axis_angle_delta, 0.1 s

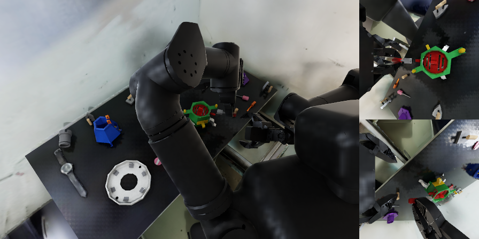R 348 -30 27, 61 33 -72, 79 -23 57, 94. L 387 19 115, -12 -23 -96, 89 -46 0, 13. Camera -29 326 767, 54 -12 -83, -21 -98 1

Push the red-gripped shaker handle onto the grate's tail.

right position: 0.0 0.0 0.0
left position: -0.4 -0.4 -1.1; rotation: 0.04 0.01 -1.00 1.5; gripper: 0.0
